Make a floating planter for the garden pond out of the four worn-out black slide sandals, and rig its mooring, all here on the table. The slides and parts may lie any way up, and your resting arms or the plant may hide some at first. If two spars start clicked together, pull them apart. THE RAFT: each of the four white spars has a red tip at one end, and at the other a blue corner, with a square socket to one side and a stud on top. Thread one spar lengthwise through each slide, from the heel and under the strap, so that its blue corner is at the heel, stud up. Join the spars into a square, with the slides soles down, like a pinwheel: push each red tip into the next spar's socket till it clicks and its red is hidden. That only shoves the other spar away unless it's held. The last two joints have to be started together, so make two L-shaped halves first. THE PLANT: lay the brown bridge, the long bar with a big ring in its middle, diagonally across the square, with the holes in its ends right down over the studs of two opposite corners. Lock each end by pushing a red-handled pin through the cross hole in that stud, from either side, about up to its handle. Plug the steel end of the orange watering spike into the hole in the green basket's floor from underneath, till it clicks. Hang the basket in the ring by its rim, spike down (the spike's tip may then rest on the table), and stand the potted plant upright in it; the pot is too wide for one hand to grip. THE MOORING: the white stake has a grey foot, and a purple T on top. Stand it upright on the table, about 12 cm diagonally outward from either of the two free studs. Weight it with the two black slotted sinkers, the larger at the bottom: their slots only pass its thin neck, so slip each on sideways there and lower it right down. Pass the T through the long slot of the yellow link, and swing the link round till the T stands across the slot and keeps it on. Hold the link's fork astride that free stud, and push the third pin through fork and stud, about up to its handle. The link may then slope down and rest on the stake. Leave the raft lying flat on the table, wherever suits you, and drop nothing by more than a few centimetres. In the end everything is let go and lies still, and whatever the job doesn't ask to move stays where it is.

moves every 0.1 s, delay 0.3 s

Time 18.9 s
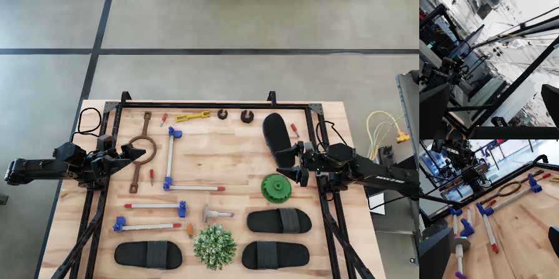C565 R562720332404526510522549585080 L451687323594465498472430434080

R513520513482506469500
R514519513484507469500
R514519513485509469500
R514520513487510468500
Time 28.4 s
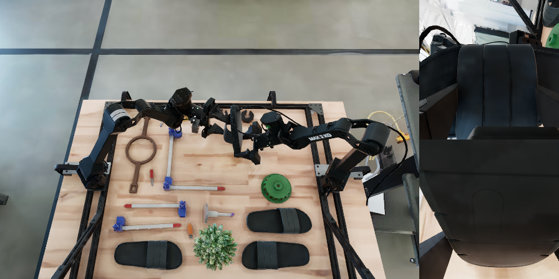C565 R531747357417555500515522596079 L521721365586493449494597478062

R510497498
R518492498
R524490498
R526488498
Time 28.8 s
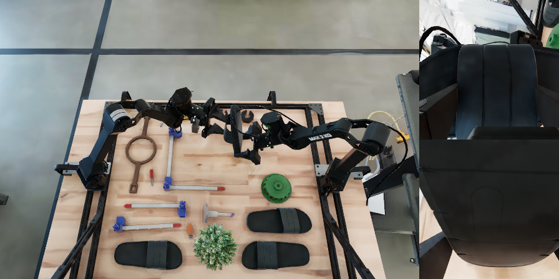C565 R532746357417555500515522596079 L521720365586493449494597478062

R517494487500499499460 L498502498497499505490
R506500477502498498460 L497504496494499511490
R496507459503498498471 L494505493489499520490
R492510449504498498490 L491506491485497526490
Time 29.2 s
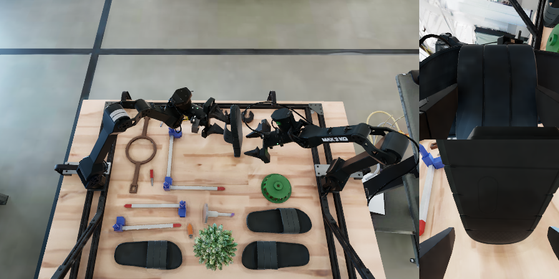C565 R540741355417555500514522597067 L520720365586494449493597477062

R489512442505498499500 L489509489483495530490
R489512441505497499500 L489510489482493530490
R489512439505497499500 L489508488483491530490
R488512440505498498500 L489507488483490530490
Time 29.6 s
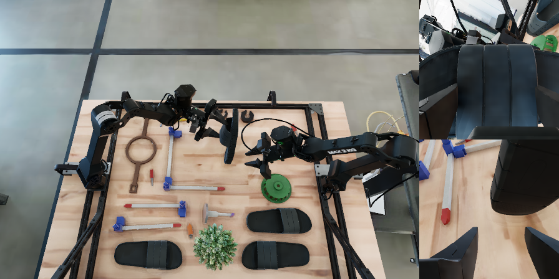C565 R537743336418557500510515598038 L517723361586514452463583459062

R488510440505497498500 L489507489483487529490
R489510443505497498500 L489507489483486528490
R490509450505498499500 L489507489484483528490
R492508458504498499500 L489507488485482528490
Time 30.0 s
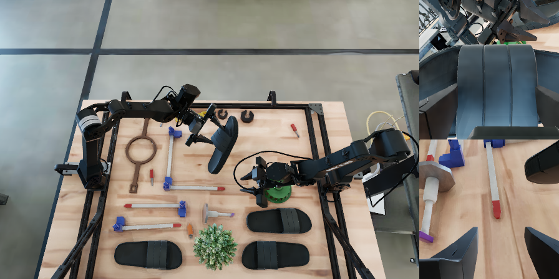C565 R532747312418557501506506600038 L512726357581540457442550436062

R495507472503499499500 L489507489486480527490
R496505481 L489506490487478526490
R499504491 L488506490488476524490
R500503498 L488506489489476524490
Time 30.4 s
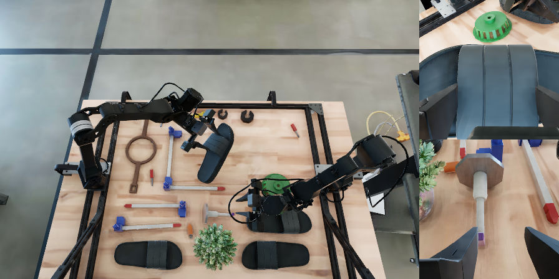C565 R528750295418558501501500600038 L508729352570562466448512415062

R502503501 L488507489490474523490
R502503501 L489505490492473522490
R502503501 L490505491494475518490
R501502502 L492504492495478515490
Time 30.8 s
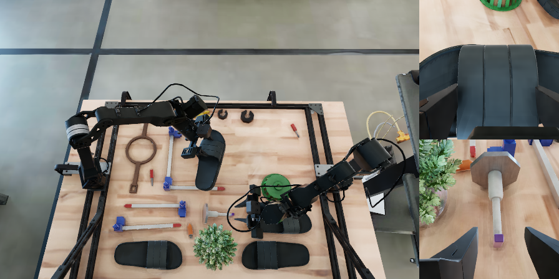C565 R527750293418558502502499600038 L503731347555580477480486403062

R501503501 L494504494497485511490
R501502500 L496502496498490507490
R501502501 L498501498500495503490
R501502501
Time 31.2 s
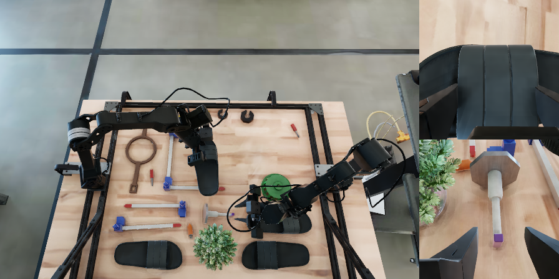C565 R527750293418558502502499600038 L499733344541590486514479403062

R502503501
R502503501
R502503501
R501503501
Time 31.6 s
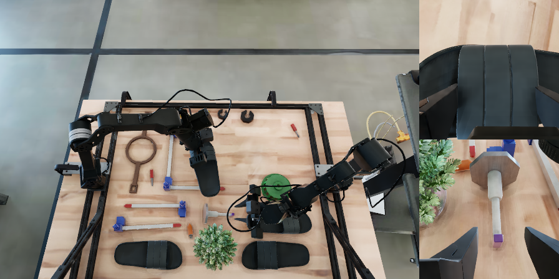C565 R527750293418558502502499600038 L499733343539591488519479404062

R501502501
R501502501
R502503501
R502503501
R502502501
R502503501
R502503501
R501502500
R492510500
R483518501
R478522502
R476521500
R481517501
R486513501
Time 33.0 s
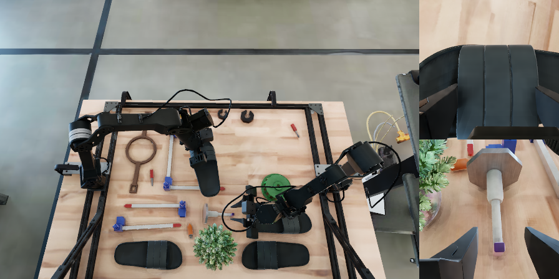C565 R522755293418558502502500600038 L499733343539591488519479404062

R494508501501500500462
R499504500501500500462
R502503500500500499475
R502503501500500499491
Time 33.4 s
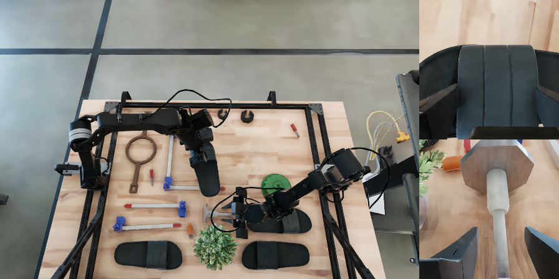C565 R515760293418558502502500600025 L499733343539591488519479404062

R502503501501500499491
R502504501501500499491
R505495502
R507486504
R507484504
R506486503
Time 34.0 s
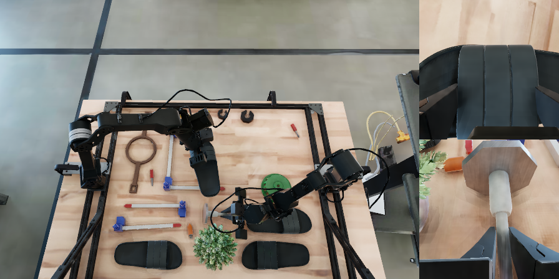C565 R516759293418557502502499600010 L499733343539591488519479404062

R505494502
R502499501
R501502500
hold
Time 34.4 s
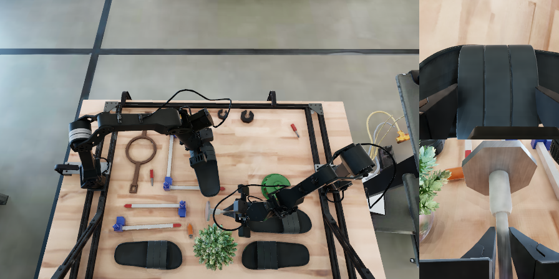C565 R517753294418558502502499600010 L499733343539591488519479404062

hold
R501502501
R501502501
R502502500
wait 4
R500490501
R500479501
R500460500
R501449501500500499491
R506449509502501496491
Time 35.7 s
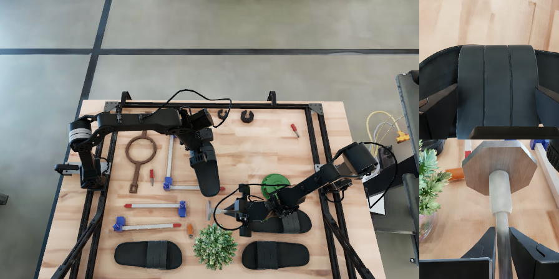C565 R518750294419558502502499600010 L499733343539591488519479404062

R511456517504501493491
R520471531508500487491
R525482541510499483491
R531494550512499478491
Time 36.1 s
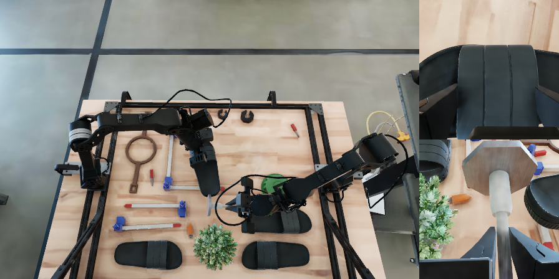C565 R520731297422562505503496600010 L499733343539591488519479404062

R534499553512498476491
R536501555511498475491
R535500555511497475491
R535500556510497475491
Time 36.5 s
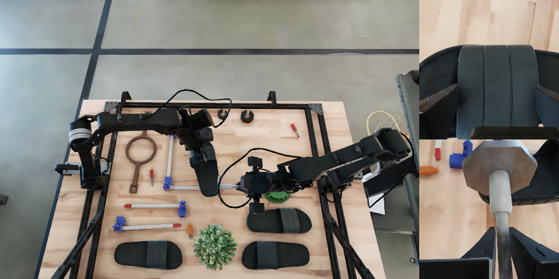C565 R531726316442580515498481598010 L499733343539591488519479404062

R536501556509496475491
R536501555508496474491
R535501555507496474491
R535504555506496474491 L510503499
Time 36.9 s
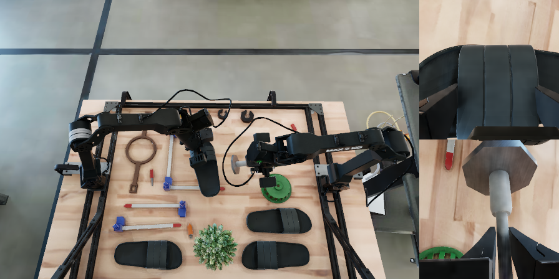C565 R546726338472593524485471595010 L499733343539591488519479404062

R535507555505496474491 L519506498
R534513554504496473491 L535512495
R534516554504497474491 L547516494500501499490
R533518553503497474491 L553519493
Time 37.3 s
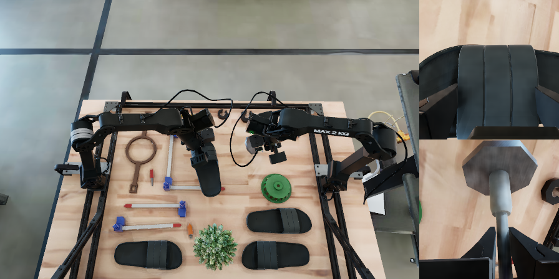C565 R560727360505595530469473591010 L502734343540591488518480404062

R533519552502497474491 L554518493
R532519551500497475491 L546516494
R532518551499498476491 L538515495
R526515543499498479491 L521516497
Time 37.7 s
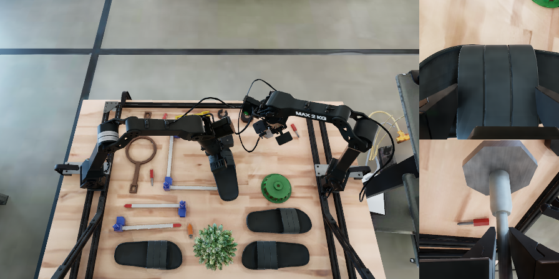C565 R573734381537586534457483589010 L522742340540591488517479404062

R522514535500499483491 L509517499
R512516519500499490491 L503515500
R505518509499500496491 L501512500
R500515503 L500506499
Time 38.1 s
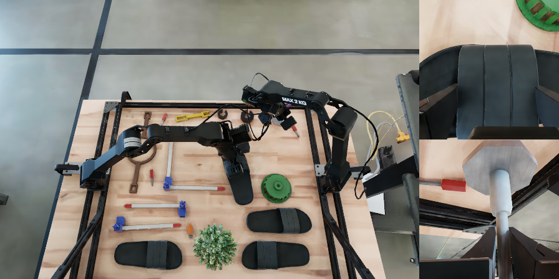C565 R584741399559573534451498587010 L532749339540591488517480404062

R500512501 L500503499
R500506500
R500503499
R501502499
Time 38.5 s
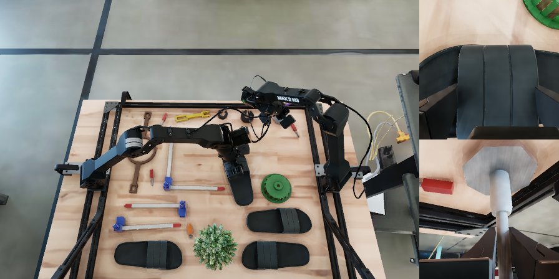C565 R586747401562571534452500588010 L532751339540591488517479404062

hold
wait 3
R501501499500500499516 L500500500500501500516
R500500499500499499516 L500500500500501500516
R500501500500500500513 L500501500500500500514
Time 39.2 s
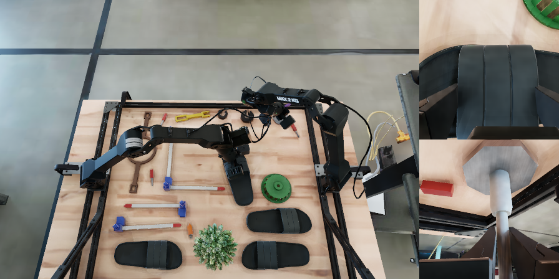C565 R586747401562571535451500587010 L532751339540591488517479404062

hold
hold
R499498501
hold
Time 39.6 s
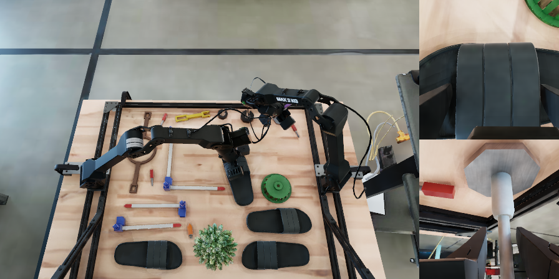C565 R586748401562571534451500587024 L532752339540591488517479404076

R500490500 L500488500
R500480500 L500479500
R498474499502501502540 L497475499500501500470
R497475499504502504540 L494476498501501501470
R491485498509505511540 L478487494502502504480
